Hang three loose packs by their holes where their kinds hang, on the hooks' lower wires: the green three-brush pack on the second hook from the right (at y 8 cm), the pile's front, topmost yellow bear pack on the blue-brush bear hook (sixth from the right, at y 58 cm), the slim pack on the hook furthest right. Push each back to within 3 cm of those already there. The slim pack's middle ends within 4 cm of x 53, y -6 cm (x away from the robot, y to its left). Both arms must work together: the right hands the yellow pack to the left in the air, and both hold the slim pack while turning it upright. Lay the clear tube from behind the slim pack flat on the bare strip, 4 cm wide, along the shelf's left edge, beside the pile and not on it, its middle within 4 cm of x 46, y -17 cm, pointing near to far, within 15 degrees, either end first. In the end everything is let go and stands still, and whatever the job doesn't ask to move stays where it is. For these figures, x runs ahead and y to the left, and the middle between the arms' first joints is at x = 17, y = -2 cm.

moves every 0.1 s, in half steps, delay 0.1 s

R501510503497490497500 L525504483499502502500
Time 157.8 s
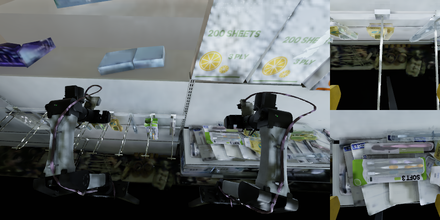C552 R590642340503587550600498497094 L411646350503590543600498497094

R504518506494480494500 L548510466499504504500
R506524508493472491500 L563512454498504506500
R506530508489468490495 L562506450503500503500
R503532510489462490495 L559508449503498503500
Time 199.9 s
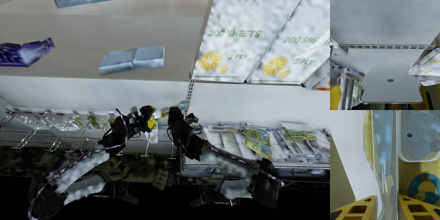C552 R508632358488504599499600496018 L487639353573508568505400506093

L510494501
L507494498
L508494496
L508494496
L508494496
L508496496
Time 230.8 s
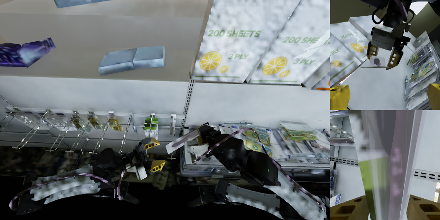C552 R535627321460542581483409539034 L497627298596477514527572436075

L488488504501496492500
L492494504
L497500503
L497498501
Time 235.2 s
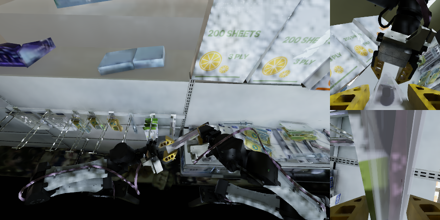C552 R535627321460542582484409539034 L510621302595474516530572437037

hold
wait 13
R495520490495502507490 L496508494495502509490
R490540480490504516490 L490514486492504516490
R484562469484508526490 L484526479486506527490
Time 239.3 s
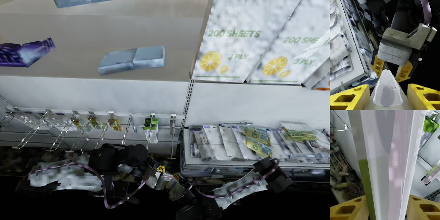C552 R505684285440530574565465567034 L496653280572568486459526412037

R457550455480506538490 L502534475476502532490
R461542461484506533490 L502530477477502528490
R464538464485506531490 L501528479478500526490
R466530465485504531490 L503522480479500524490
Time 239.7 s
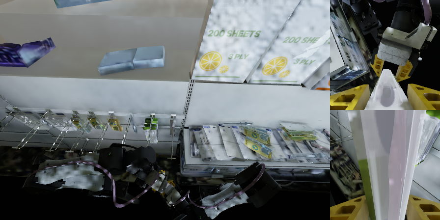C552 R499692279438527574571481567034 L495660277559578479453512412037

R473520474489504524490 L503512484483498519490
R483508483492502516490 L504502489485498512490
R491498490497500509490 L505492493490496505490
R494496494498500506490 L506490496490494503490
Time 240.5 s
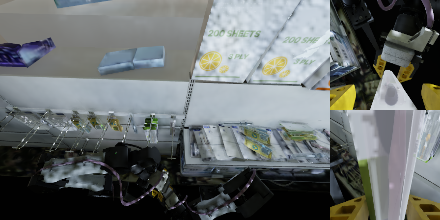C552 R496696276436525573573490567034 L496662276554580475454504411064

R498496499 L498508493496502505500
R498496499 L496506492497504503500
L494504492497504503500
L494502492
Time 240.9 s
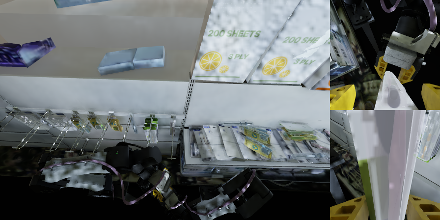C552 R495696276436524573573491568034 L496662276553581475455502411065

L480478503
L466454513
L469456515
L467456514500498500500
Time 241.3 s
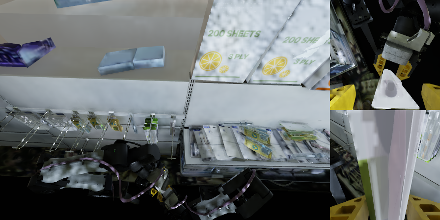C552 R495696275436524573573492568034 L494658277553581474456500410065

L462460512499494504500
L477462517498478506500
L493468519496466505500
R506506506500506500490 L505486523495454509500
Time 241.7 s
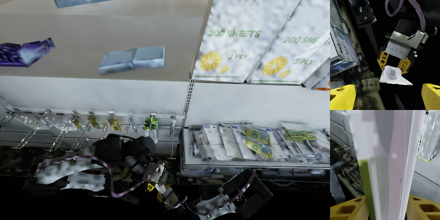C552 R495696275436524573573492567034 L492651279554580475460499408065

R511516512500510500490 L510494531494446511500
R515524516501512498490 L515496535494442511500
R520528522501514496490 L517498542494438511500
R520526526501516498490 L516502546495438509500
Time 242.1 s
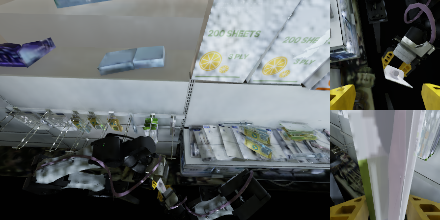C552 R496698276438524575576493565034 L493649282555582484482493402065

R520526528499516497490 L515502548495438507500
R521526531499518497490 L514504550497438508500
R521526535501518498490 L514504550498438506500
R523526536501518496490 L514506552498438506500
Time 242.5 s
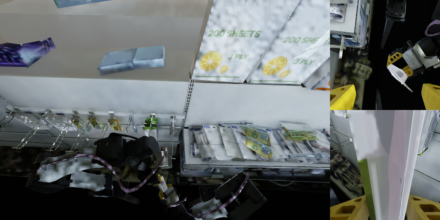C552 R497701278442525578579493561034 L494649287554584494507488401065

R526528535501518496490 L509508552499438504500
R526526535501518496490 L509510552499438504500
R526526535501518496490 L507510551499438504500
R530528536503518497490 L507512551499436504500
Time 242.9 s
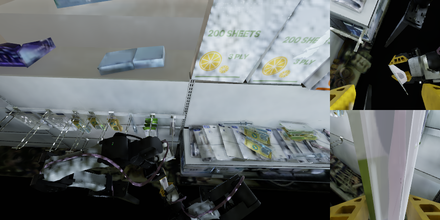C552 R499705282449526582584495554034 L496652293550587506537485408065

R530528534503518497490 L505514551501436504500
R530526534503518497490 L504518548501436504500
R530524534504518495490 L501522545501438504500
R532522535504518495490 L499526538501438504500
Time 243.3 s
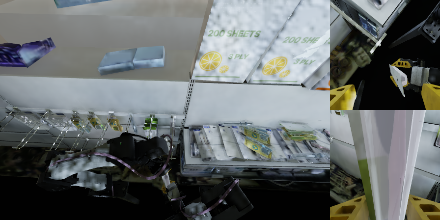C552 R502710285455526586588495547034 L497655298544589515561483423065

R534522535504518495490 L499528534502438507500
R536520536504518495490 L499534527502438507500
R536516536505518493490 L498536523501436509500
R530510528505514493490 L495524521504452506500
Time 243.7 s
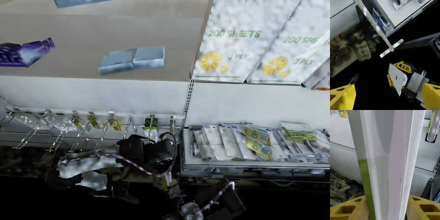C552 R505714288462526589592497540034 L498660300535591522580483443065

R529506525505512493490 L494520517506458506500
R529506525503510491490 L493516514507462505500
R529506525503510491490 L494518511507464505500
R529506525504510489490 L492520510508468507500
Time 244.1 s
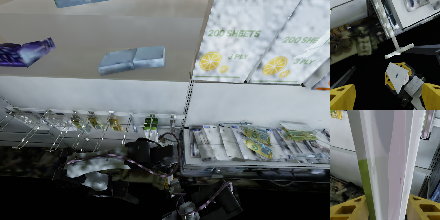C552 R506715290466526590593498536034 L499663300529592526590484459065

R527506520504508489490 L491512514509476505500
R527508520505508487490 L490506516511484506500
R528508523502510488490 L490500518511488504500
R531510526502512488490 L490500518511492504500
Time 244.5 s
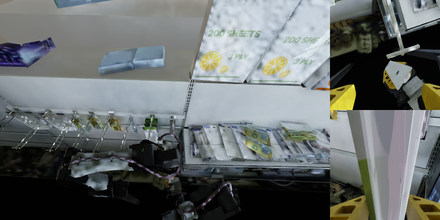C552 R507715292469526591594499533034 L499665300525593527593484468065

R530508523502510488490 L490500516511494504500
R526508518503506486490 L490500516511496506500
R522506514503504486490 L491500514511496506500
R523504512501504485490 L493500508507498505500
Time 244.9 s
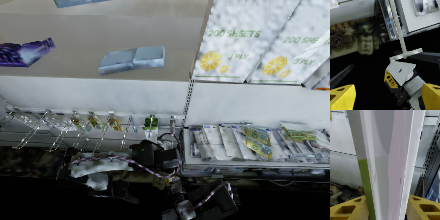C552 R508716293471526592595499530034 L498665301524592530594485470065

R523504512501504485490 L496500505
R523504512503504486490
R519506511502502488490
R514506507501502492490
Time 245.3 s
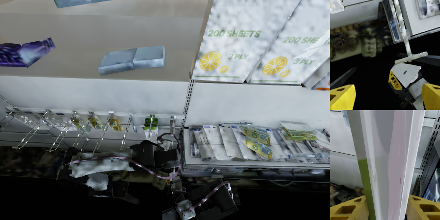C552 R510716294473526593596497529034 L498665302522592533595487471065

R511506504500500494490
R508504503
R504504501
hold
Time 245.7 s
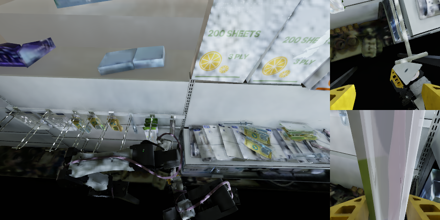C552 R511716295474526593596494528034 L498665302522592533595487471065

hold
hold
hold
hold
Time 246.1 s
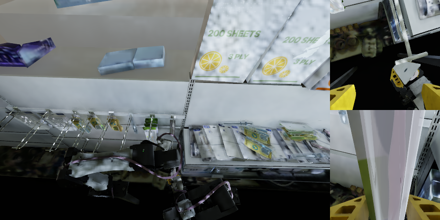C552 R511716295474527593596493529034 L498665302522592533595487471065

hold
hold
hold
hold
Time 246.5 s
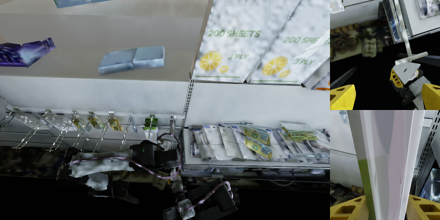C552 R511716295474527593596493529034 L498665302522592533595487471065

R504498514500508500490
R507496528503514499490
R505496540503520499490
R499498544502522501490
R497498544502522501490
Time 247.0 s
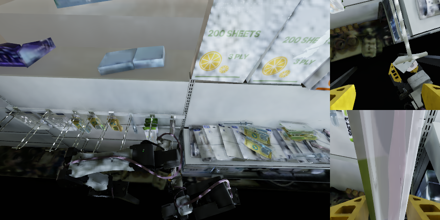C552 R512716300482527595598493521034 L498665302522592533595487471065

R495498543503520499490
R495498537504512499490
R497498531504506499490
R494500528
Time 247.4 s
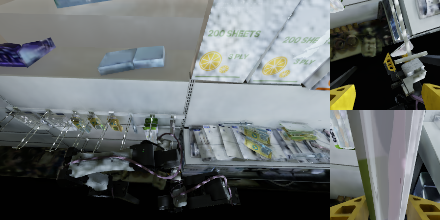C552 R512717307492527596599494510034 L498665302522592532595487471065

R493500527
R489502532505498504490
R485504535504498506490
R480500538506496508490
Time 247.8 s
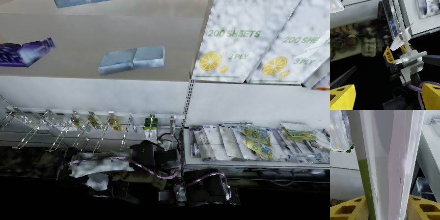C552 R514718312494525597599491508034 L498665302522592532595487471065

R476498538505496510490
R475498534505496510490
R475498523503496510490
R475498517501496509490
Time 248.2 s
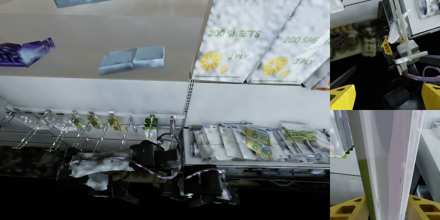C552 R514719318495522597599491507034 L498665302522592532595487471065

R478498515501496509490
R483498517501496509490
R488500517502496507490
R488498517502496507490
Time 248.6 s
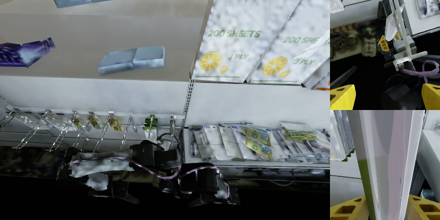C552 R513719320494521597599492508034 L498665302522592532595487471065

R486500516499496508490
R485500512499496508490
R485498505499496508490
R487498500500496506490
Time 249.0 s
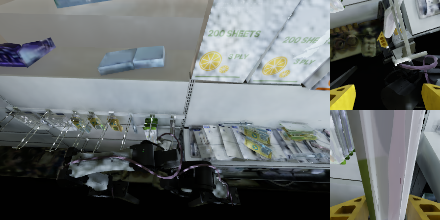C552 R513719323494521598599493508034 L498665302522592532595487471065

R490498499500496506490
R492500499500498506490
R492500499500498506490
R492500499
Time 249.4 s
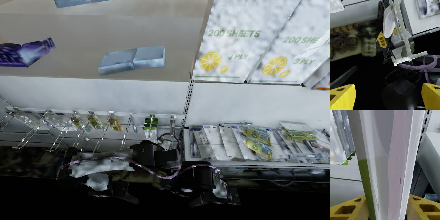C552 R512719323493521598599493509034 L498665302522592532595487471065

R494498500
R496500499
R496500499
hold
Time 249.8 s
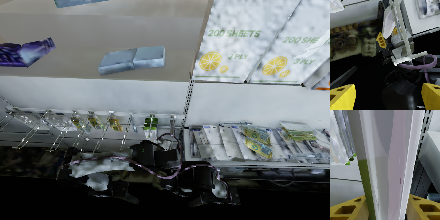C552 R512719323492521597599495509034 L498665302522592532595487471065

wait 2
R498500499500500500528
R498498499500500500528
R500500500500500500525
hold
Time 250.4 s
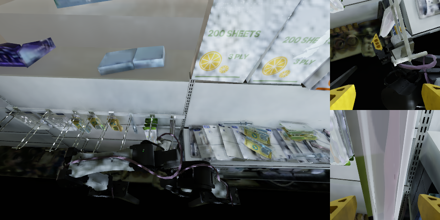C552 R511719323492521598599496509060 L498665302522592532595487471065

hold
hold
hold
hold
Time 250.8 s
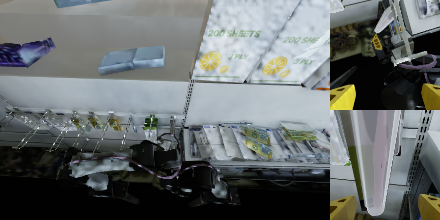C552 R511719323492521598599496509061 L498665302522592532595487471065

hold
R503498473
R505496449
R516478436499504504500 L512500513505490504489
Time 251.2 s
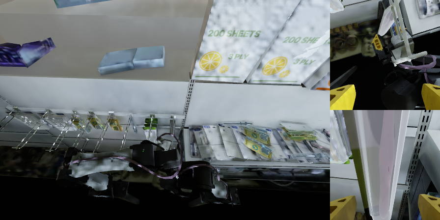C552 R512720322491522597599494510061 L498665302522592532595487471065

R531458437499510508500 L527500526509480510489
R560438468498518512500 L531502532511474512482
R586430490498522512500 L521508535512472515488
R598422505496522511500 L507506534513474517494
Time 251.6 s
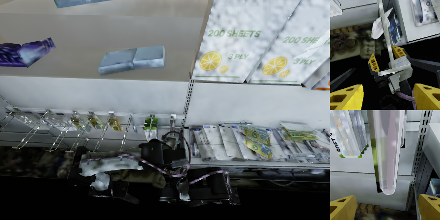C552 R510716312489525596599503511061 L503664303521591535596488475049

R576444508498516506500 L495502526512480515500
R574450512497516508495 L496504528512480515488
R575452516493518508495 L496508530511478517488
R582442519491520514500 L504508536511476517493
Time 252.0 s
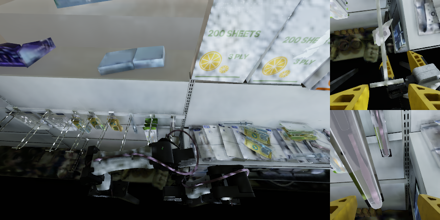C552 R520704313495527596599513502058 L507664307513591540599493484035

R584438521490522518500 L498522535505478517495
R590448521488524517500 L488536534498484516495
R584462519488522511500 L482538527495488513500
R586470520485522512495 L483546524490492511500
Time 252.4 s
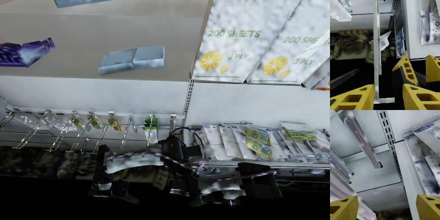C552 R529695316500530595596527491057 L511666311507590542600496492027

R588474521485522514495 L486560516485496512500
R579480517486520510500 L488562511483498511500
R576482519484520509500 L493562514486502510500
R577486521482520509500 L496562518487502508500
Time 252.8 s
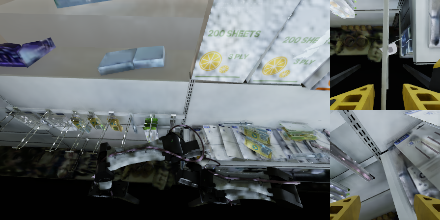C552 R542687321509537592588541475052 L509671315503593538600498497027

R568490518483516507500 L497556516488502509500
R568488518484516509495 L497548516491502507495
R567492520480516508495 L496542511493504508495
R561494520481516506500 L492538510493504508500
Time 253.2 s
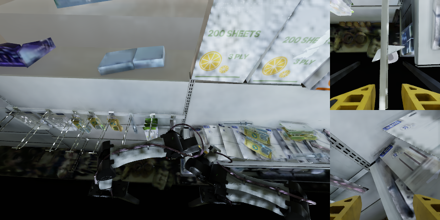C552 R552684324516543589580548463050 L509676317503594534600498497025

R558488521481514510500 L492532510495502509500
R556482526482512515500 L490528511495502509500
R556476528486514516500 L490526509497502509500
R550474533490510518495 L490524511497502509489
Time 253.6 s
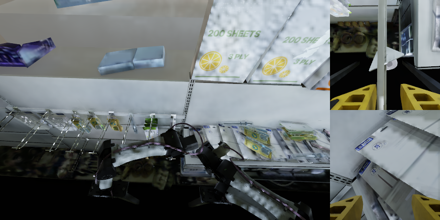C552 R567684328530554579568547443048 L510678320504594533600497496023

R544474539491506520495 L490524511497502509489
R550470545495508521500 L489524513497500509494
R550470552498506523500 L493522521497500508500
R546470557502502524500 L494522530497502508500
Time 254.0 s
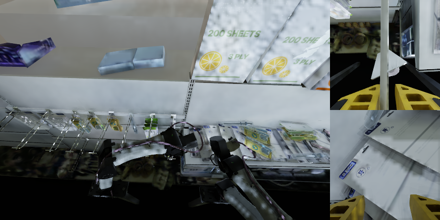C552 R580682333535562570554547430044 L509679322503594533600498496013

R546470561506502524500 L494520534497502508500
R522468550509496518500 L497516527498502506500
R526468554514496515495 L501512534
R535470557515498516495 L500512542501502504500
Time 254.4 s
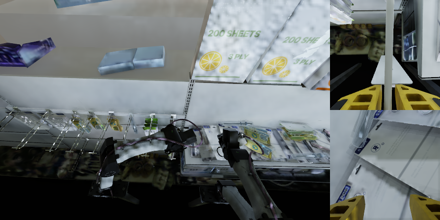C552 R589682338535569564543549424044 L509680326502594533600499497013

R559466566519504519500 L501514556
R540464555519500513500 L498516542502502505500
R537468558521498514500 L500516542502504505500
R542470560525498513500 L500514547502504505500
